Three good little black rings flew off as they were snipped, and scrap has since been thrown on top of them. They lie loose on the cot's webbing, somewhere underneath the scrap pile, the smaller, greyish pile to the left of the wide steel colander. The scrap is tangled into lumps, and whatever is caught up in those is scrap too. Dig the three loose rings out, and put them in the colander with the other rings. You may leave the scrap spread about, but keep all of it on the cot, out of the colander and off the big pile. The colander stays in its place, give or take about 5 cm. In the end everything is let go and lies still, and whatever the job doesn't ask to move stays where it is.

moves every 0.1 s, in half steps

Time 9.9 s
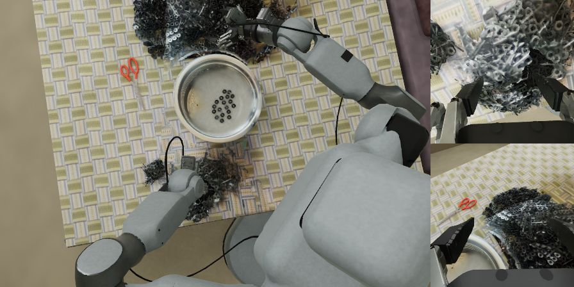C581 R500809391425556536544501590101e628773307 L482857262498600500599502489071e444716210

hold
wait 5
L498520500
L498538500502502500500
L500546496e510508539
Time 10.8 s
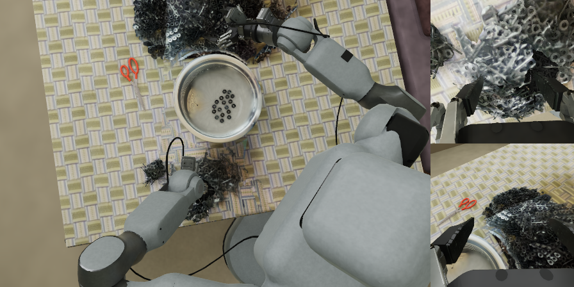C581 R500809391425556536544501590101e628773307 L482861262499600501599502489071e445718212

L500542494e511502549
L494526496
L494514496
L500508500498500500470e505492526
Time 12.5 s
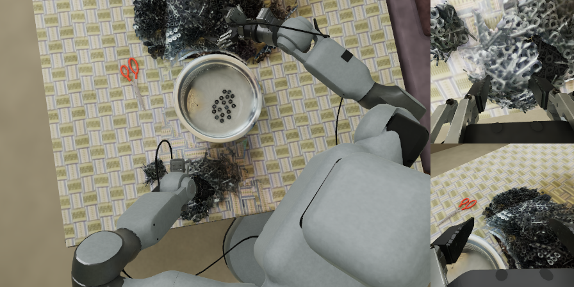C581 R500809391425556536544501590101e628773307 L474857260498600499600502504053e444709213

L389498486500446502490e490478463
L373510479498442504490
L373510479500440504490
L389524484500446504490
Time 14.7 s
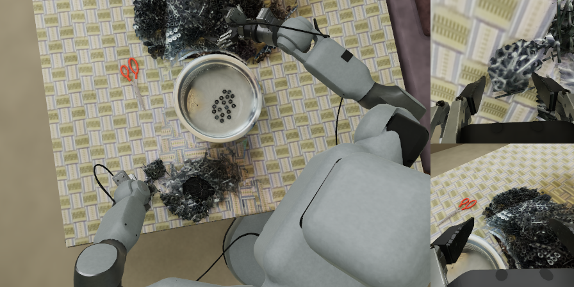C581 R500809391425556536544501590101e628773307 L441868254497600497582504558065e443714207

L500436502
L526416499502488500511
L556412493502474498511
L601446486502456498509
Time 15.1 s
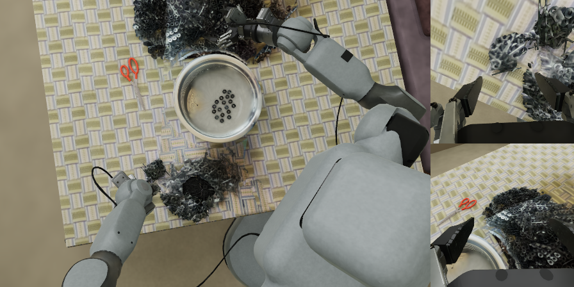C581 R500809391425556536544501590101e628773307 L447854253496600497572505570075e442706200

L623478485502442500500
L649500476500440494500e507564454
L649502476500440494500e513584445
L613516486500454496500
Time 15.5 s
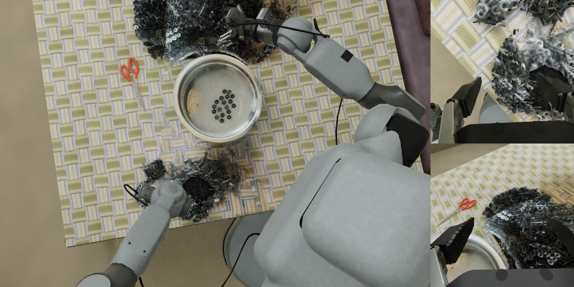C581 R500809391425556536544501590101e628773307 L471853249497600495536505593076e443715192

L580532492500472496500
L534524496500488498500e511544485
L514510497e507524482
hold
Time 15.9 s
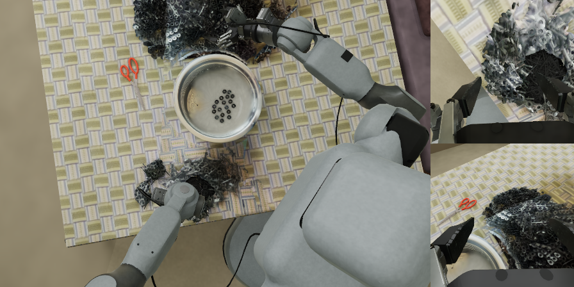C581 R500809391425556536544501590101e628773307 L478856248499600495529505596076e445723191

hold
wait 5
L498522498
L498544494
L502550494e516544491
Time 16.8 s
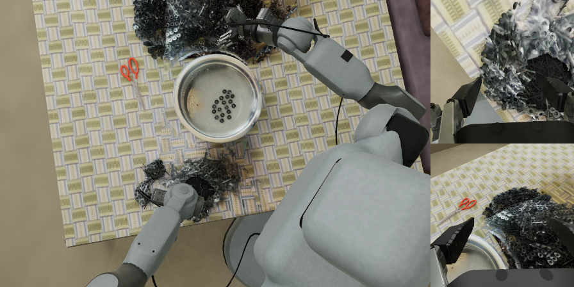C581 R500809391425556536544501590101e628773307 L477861248499600495529505596076e445726191

L504546494e517546487
L504528498
L502514500
L502506504502500500470
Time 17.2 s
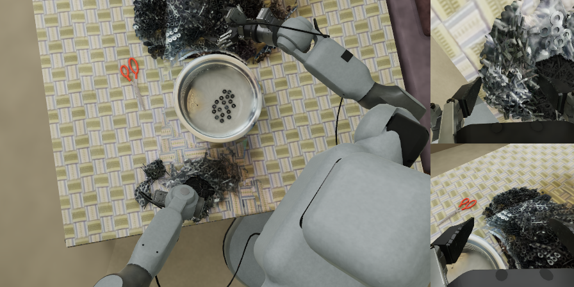C581 R500809391425556536544501590101e628773307 L478866247499600495528505596073e448731189

L502504504502500500470
L502502502500500500478e506510492
L500500500500500500489e506510492
L500500502500500500489
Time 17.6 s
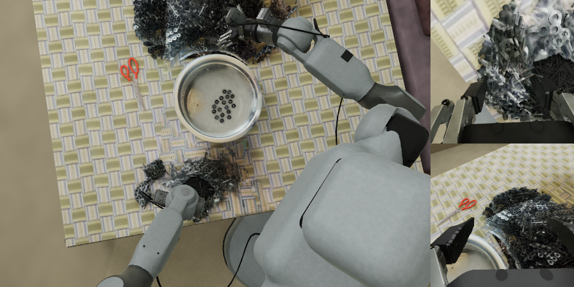C581 R500809391425556536544501590101e628773307 L478867247499600495528505596058e448732188

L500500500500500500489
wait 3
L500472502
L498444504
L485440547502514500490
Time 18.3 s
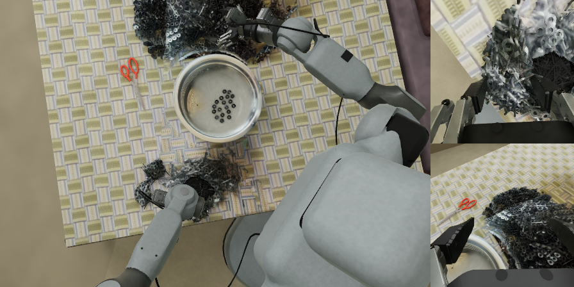C581 R500809391425556536544501590101e628773307 L477861248499600494530506595058e447730188

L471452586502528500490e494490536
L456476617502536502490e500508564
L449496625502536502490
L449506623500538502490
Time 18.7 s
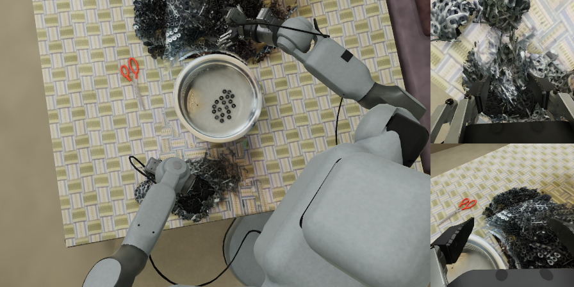C581 R500809391425556536544501590101e628773307 L471857269499600495554505584051e447730201

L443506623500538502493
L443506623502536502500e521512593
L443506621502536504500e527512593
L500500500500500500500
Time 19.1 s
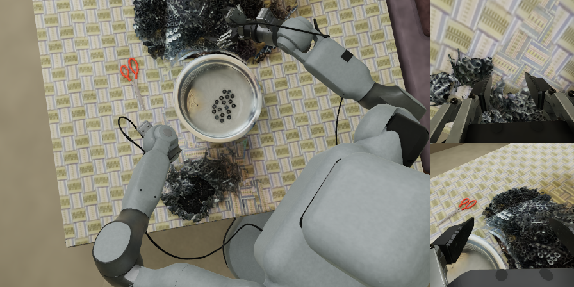C581 R500809391425556536544501590101e628773307 L462858290496600497572505570047e450731218

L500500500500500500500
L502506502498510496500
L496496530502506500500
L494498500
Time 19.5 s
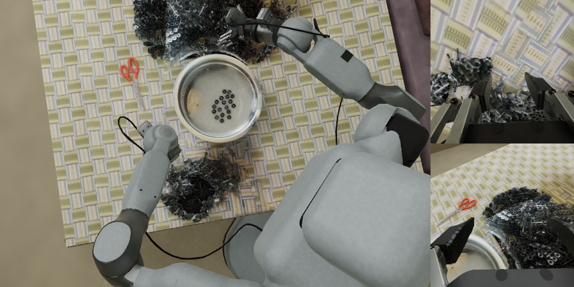C581 R500809391425556536544501590101e628773307 L463858291497600497573504568047e450731218

hold
hold
L510494471500490502530
L521490445500482502530
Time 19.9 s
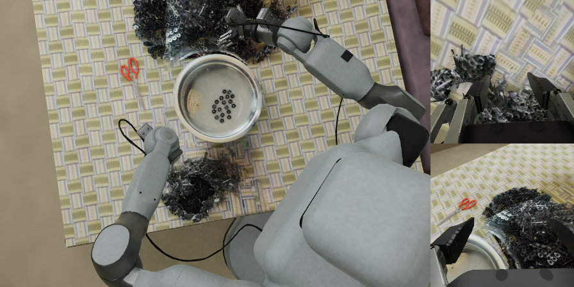C581 R500809391425556536544501590101e628773307 L463858287496600497569505572063e450731215

L543484409500472498522
L558480393500466498506
L553490409500474498500
L547502437500484496500
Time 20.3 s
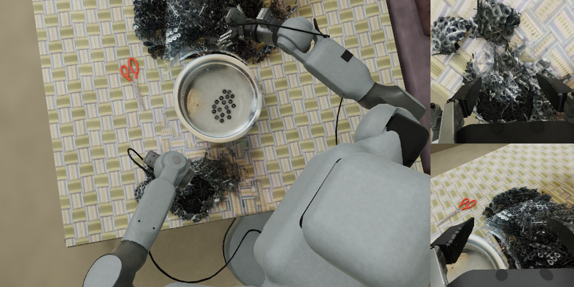C581 R500809391425556536544501590101e628773307 L470855270496600496553505584076e447731200

L522504469500492498500e504516470
L509504485e505514484
L506500502
hold
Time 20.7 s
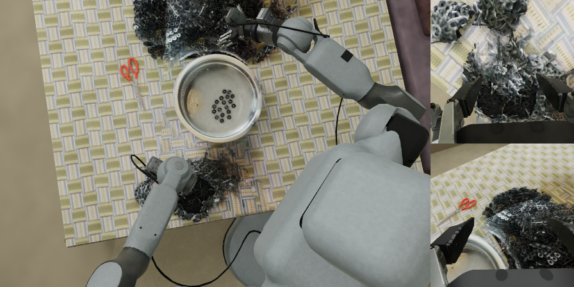C581 R500809391425556536544501590101e628773307 L472856267497600496552505586076e448733197

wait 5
L502522498496502500500
L506544496492506500500
L506552496494504500500
L504548496
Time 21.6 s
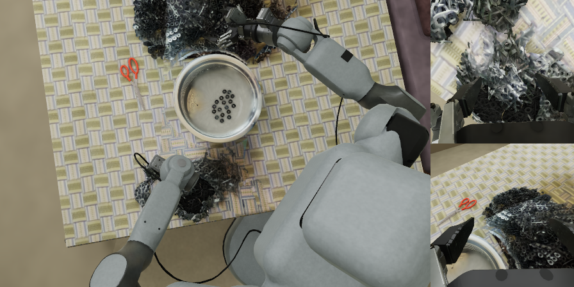C581 R500809391425556536544501590101e628773307 L473863267497600493553507584076e449736200

L500530496
L500516498
L500508500498500500470
L500506500498502500470
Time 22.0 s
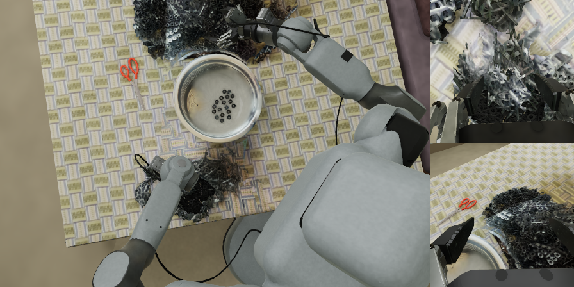C581 R500809391425556536544501590101e628773307 L473866266497600492553508584063e450738201

L502504500500502500478
L502504498500500500490e504506496
L500504494498500500495
L500504492
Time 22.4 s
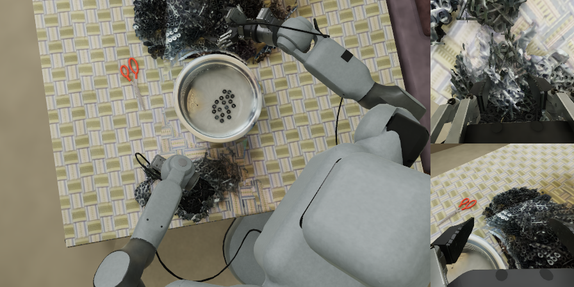C581 R500809391425556536544501590101e628773307 L473866267497600493554508584050e451738202

L500504494
L500504494
L500502494500500500507
L500502496
L500502496
L500502496
L500502496
L500502496
L500502496
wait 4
L500502496498500500527
L500502496498500500527
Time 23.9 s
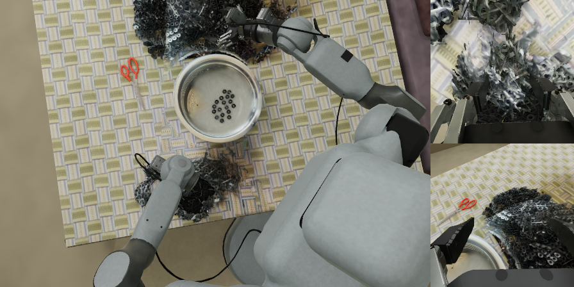C581 R500809391425556536544501590101e628773307 L473866266497600492554509584064e451738201

L502502498500500500520
L504496508502500500506
L500496508
L500496506
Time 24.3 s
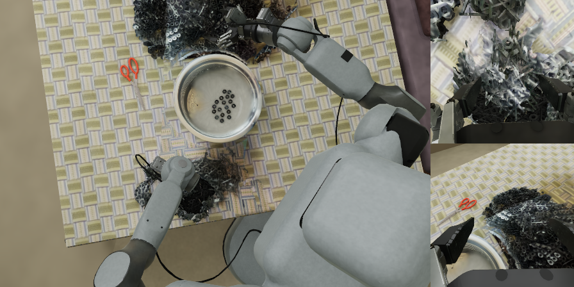C581 R500809391425556536544501590101e628773307 L473867265497600492554509584076e451738200

L500496506
L500498502516498493500
L498500496529498486500
L495504482517498489500
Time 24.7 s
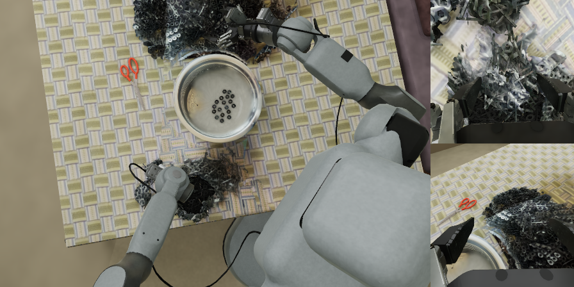C581 R500809391425556536544501590101e628773307 L472867266502600504553496585076e450737193

L503506486
L506504500
L502504500
hold
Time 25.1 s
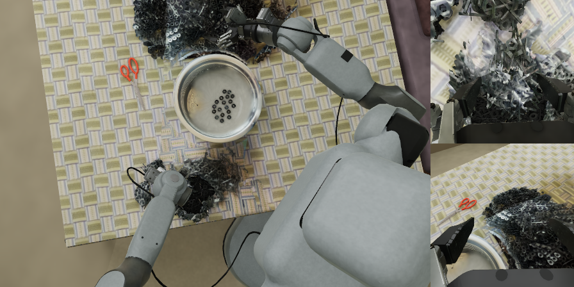C581 R500809391425556536544501590101e628773307 L473867265503600505553494585076e450737191

hold
hold
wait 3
L502500500500500500470
L502500500500500500470
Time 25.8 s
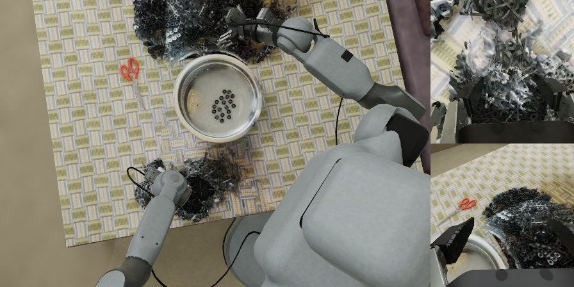C581 R500809391425556536544501590101e628773307 L472867265503600504553495585066e450737191

L502500500500500500477
L504500502500500500486
L504500502500500500487
L504500502500500500487
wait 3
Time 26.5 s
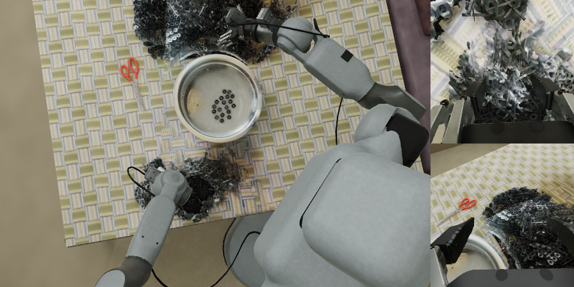C581 R500809391425556536544501590101e628773307 L473867265503600504553495585060e450736191

hold
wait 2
L500468502
L498436504
L469438556500522504490
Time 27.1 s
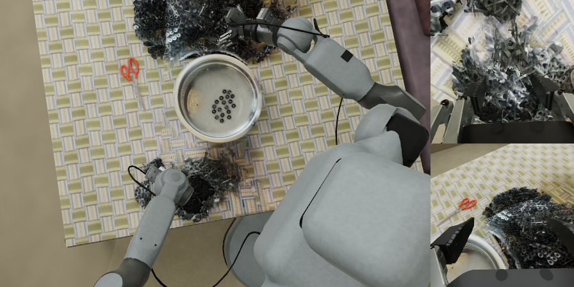C581 R500809391425556536544501590101e628773307 L474861266504600503556495583060e449734193

L446458603498542508490
L429484634497550512490e505494622
L421502635495550512490e517498633
L423520628495548512490
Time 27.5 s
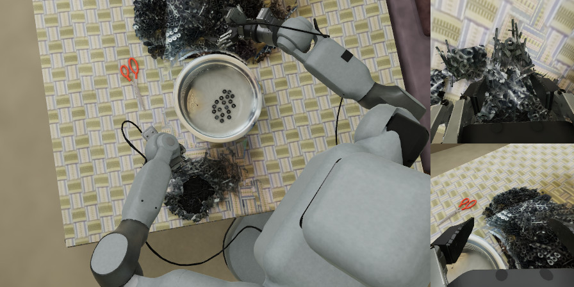C581 R500809391425556536544501590101e628773307 L466859291500600499582500557060e451733215

L421530621495548514490
L442550569495526510490
L452558529497506510490e540512568
L466544498498498506490
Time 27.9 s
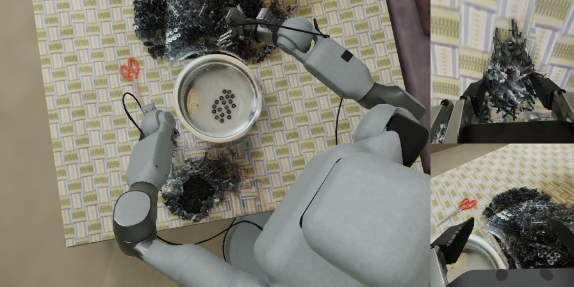C581 R500809391425556536544501590101e628773307 L459869304496600498591505542060e458733235

L480520497
L482502501500498502521
L488500503500500502521e503488514
L490500501500500502516e501486512
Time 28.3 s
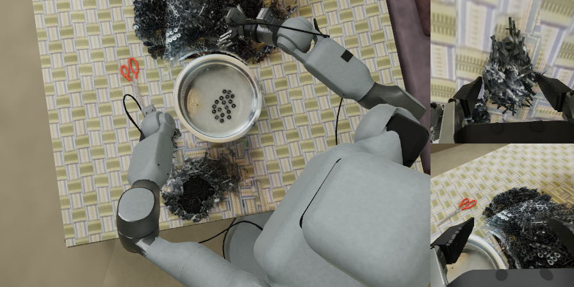C581 R500809391425556536544501590101e628773307 L459871303496600497590505542077e460734237

L484496501500500504505
L484494501
L486494501
L490496501
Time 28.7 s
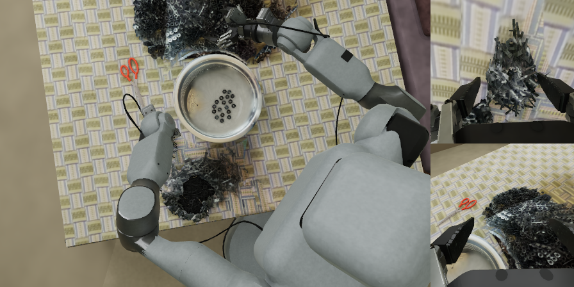C581 R500809391425556536544501590101e628773307 L457871303495600497590506543079e459733237

L494498500
hold
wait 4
L500472498
L502444498
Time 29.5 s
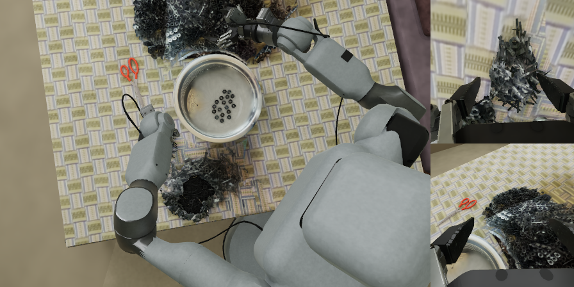C581 R500809391425556536544501590101e628773307 L456867303494600497590507543079e457730235

L520430471500514498500
L543430440500528496500
L563460404500538496500
L572486392500542496500e468442456
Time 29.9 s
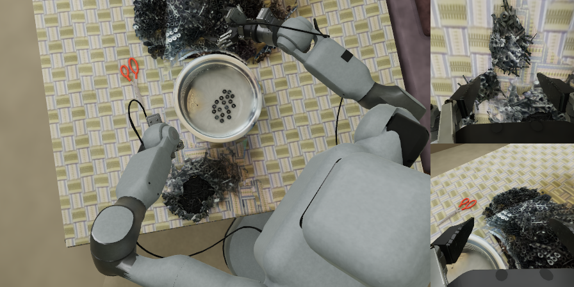C581 R500809391425556536544501590101e628773307 L463857290494600499597506525079e449719226

L582502381498542492500e476446467
L571500380498542494500
L567500380498540496500
L572500382498540496500
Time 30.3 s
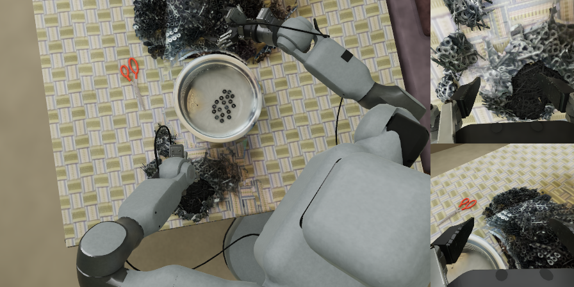C581 R500809391425556536544501590101e628773307 L476857268496600501600504496079e445712219

L555516415498528496500e498480506
L537532444498516496500e507496526
L513522477498510498500
L505510488
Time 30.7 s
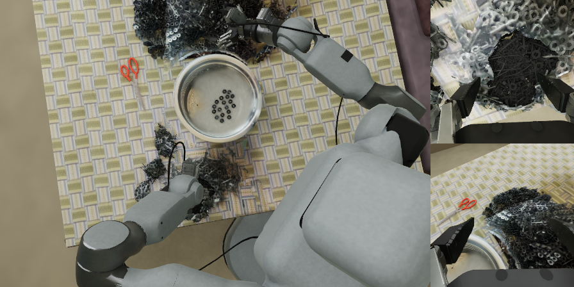C581 R500809391425556536544501590101e628773307 L482861259499600500599501485079e445710220

hold
hold
hold
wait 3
L502506500500502500489
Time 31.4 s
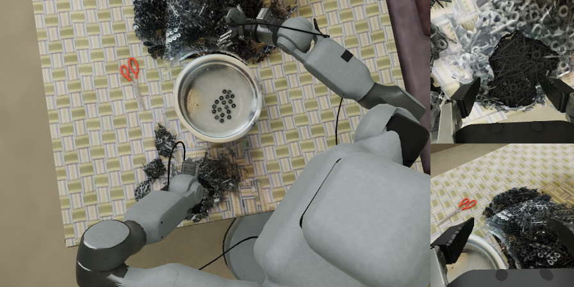C581 R500809391425556536544501590101e628773307 L482861259499600500599501484078e446711221

L504512502500504500489
L504520502
L504524502500500500507
L502524500500498500509
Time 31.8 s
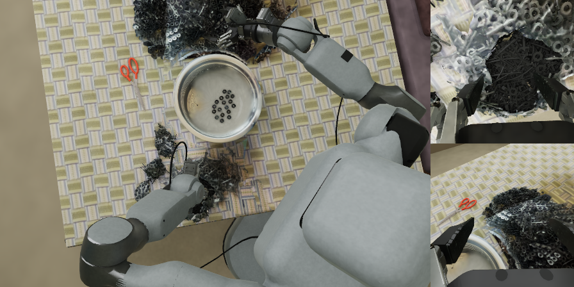C581 R500809391425556536544501590101e628773307 L483865259499600500599501483073e446713222

L500520502500500500507
L498516502e505508512
L500514502
L500510500
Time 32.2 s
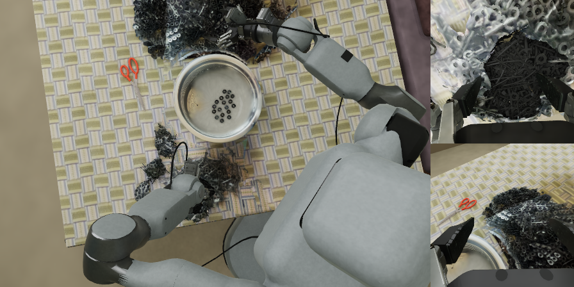C581 R500809391425556536544501590101e628773307 L482868259498600500598501482077e447715224

L500508500
L500508500
L500508500
L500506500
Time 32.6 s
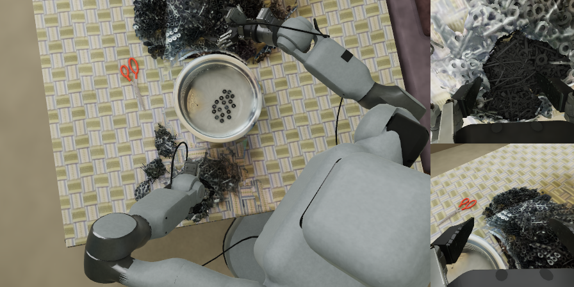C581 R500809391425556536544501590101e628773307 L483868259499600499598501482077e448716224

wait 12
L496504500
L494504500502500498500
L496504500
L494504500
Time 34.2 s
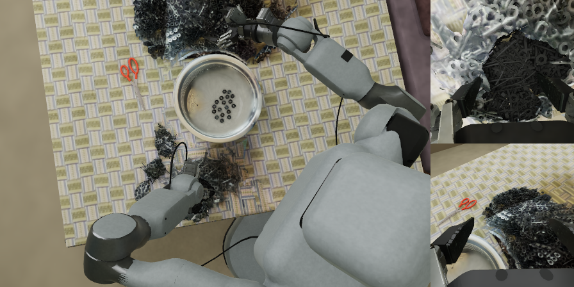C581 R500809391425556536544501590101e628773307 L483869259500600500598500482078e447716224

L494504500
L494504500
L494504500
L494504500
L494504500
L494504500
L494504500
L494504500
L494504500
L494504500
L494504500
L494504500
L494504500
L494504502500498498500
L492504502500498494500
L490504503
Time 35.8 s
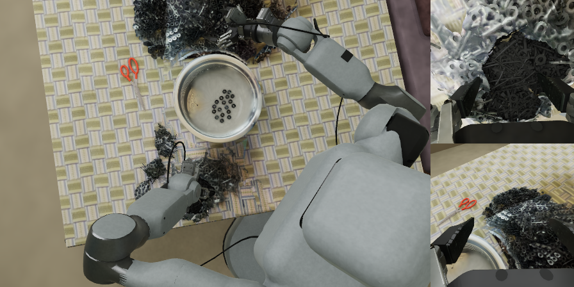C581 R500809391425556536544501590101e628773307 L483869259503600499598497482079e447715224

L490504503
L490504503
L490504503
L490504503
L490504503
L490504503
L490504501
L490504501
L490504503
L490504503
L490504501
L490504501
L492502502502498504500
L492498502502496508500
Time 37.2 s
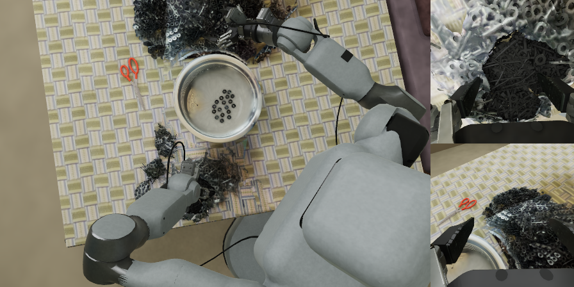C581 R500809391425556536544501590101e628773307 L483868259502600499598498483079e447715223

L492498500502496506500
L494500500
L494500500
L494500500
L494500500
L494500500
L496500500
L494500500
L494500500
L494500500
L496500500
L494500500
L494500500
L496500498500500502495
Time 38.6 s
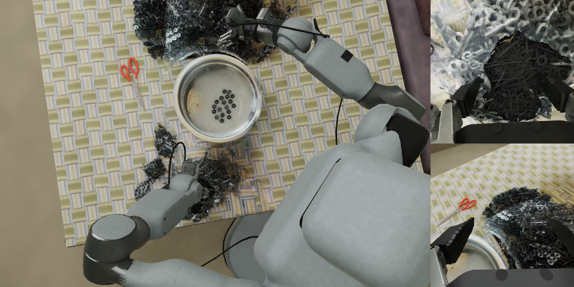C581 R500809391425556536544501590101e628773307 L483868259500600500599500484078e447715223

L498498498500500502495
hold
hold
L500502498
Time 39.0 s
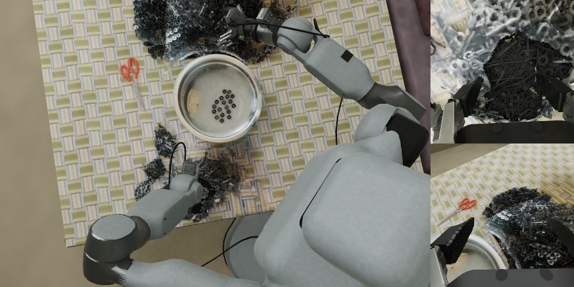C581 R500809391425556536544501590101e628773307 L482868259500600500599500483075e447716223

L500504498
L500504498
L500506498
L500506498
L500504498
L500504498
L500504498
L500504498
L500504498
L500504498
L500504498
L500504498
L500504498
L500504498
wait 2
L500500498500500506500
L502496496501500512500
L504496496500502508507
L508498500500502502507
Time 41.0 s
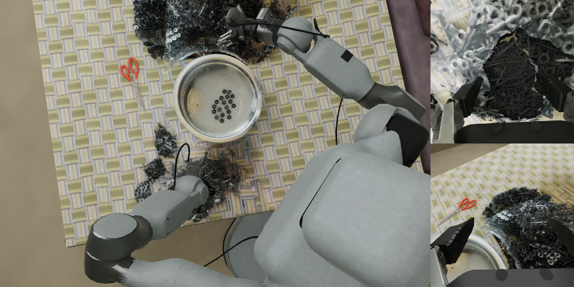C581 R500809391425556536544501590101e628773307 L482868259494600500598506483078e448716224

L504500502500500500505
hold
hold
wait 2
L502500500500500500492
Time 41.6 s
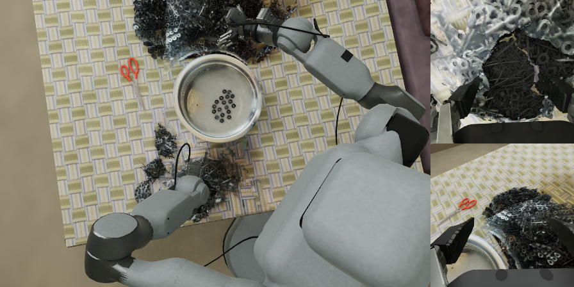C581 R500809391425556536544501590101e628773307 L482868259494600500598506483080e448716224

L502500500502500500492
L502500502502500500493
hold
hold
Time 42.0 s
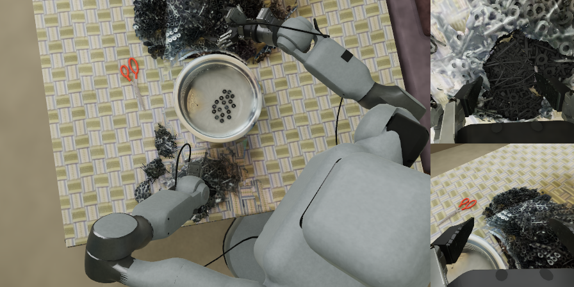C581 R500809391425556536544501590101e628773307 L483868259494600501598506483074e448717224

hold
hold
hold
hold
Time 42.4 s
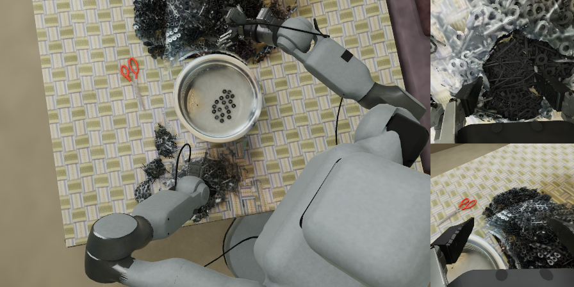C581 R500809391425556536544501590101e628773307 L483868259494600501598506483073e448717224

hold
L500502498498500496500
L500506498498500492500
L496506498498500494500
L496506498500498496500
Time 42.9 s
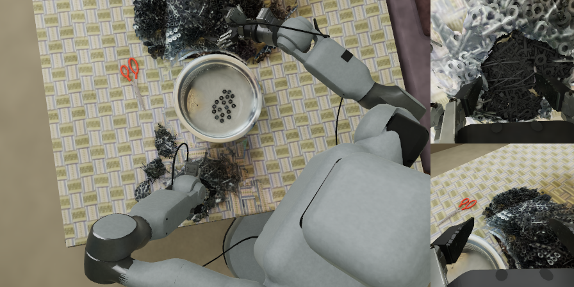C581 R500809391425556536544501590101e628773307 L483869259498600500599502483073e448716223

L496504498
L496502498
L498502498
L498502498
L498502498
L498502498
L498502498
L498502498
L498502498
L498502498
L498502498
L498502498
L498502498
L498502498498502500507
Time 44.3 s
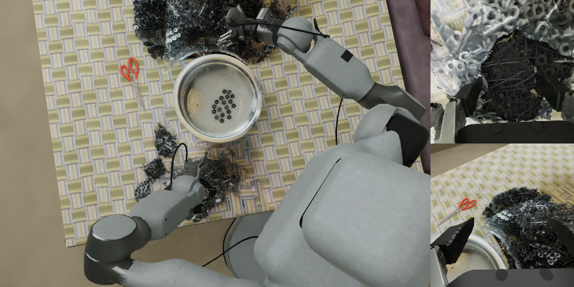C581 R500809391425556536544501590101e628773307 L483869259499600500599501484074e447716223

L498500498498502502507
L496500500498502502505
hold
L500502498
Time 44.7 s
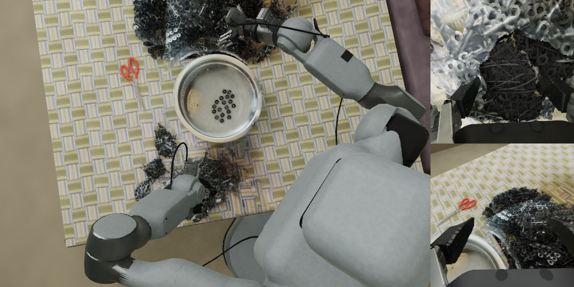C581 R500809391425556536544501590101e628773307 L482869259498600500599501483080e448716224

L500504498500500498500
hold
hold
hold
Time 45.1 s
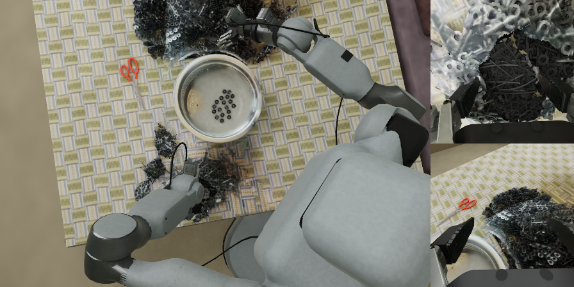C581 R500809391425556536544501590101e628773307 L482869259499600500598501483080e448716224

hold
L500500500500500500479
L500500500500500500479
L504500500500500500484
